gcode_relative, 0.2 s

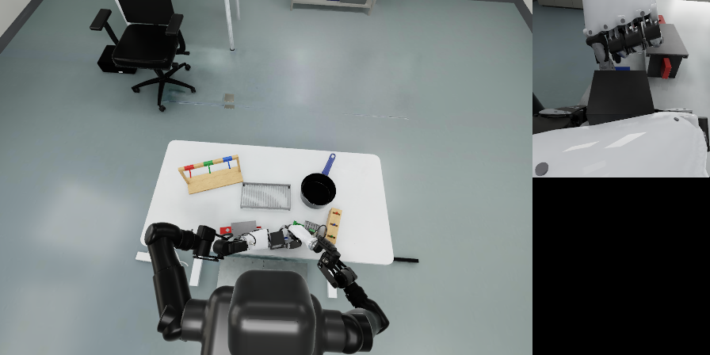R 319 -61 -6, -23 89 -40, 97 25 0, 59, tips -52 97 196, -54 188 184, -63 128 153, -84 130 144, -104 131 134. L 288 38 -28, -11 -2 -99, 25 -97 -1, 34, tips 39 123 192, 44 184 194, 56 130 159, 76 134 150, 96 137 141. Camera 67 10 1147, 43 2 -90, 7 -100 2

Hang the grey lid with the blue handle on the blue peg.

T1 G91 G1 X0.0 Y0.0 Z0.0 A0.0 B0.0 C0.0 S14.0
T2 G91 G1 X-0.5 Y0.7 Z-2.6 A0.0 B0.0 C0.0 S31.6
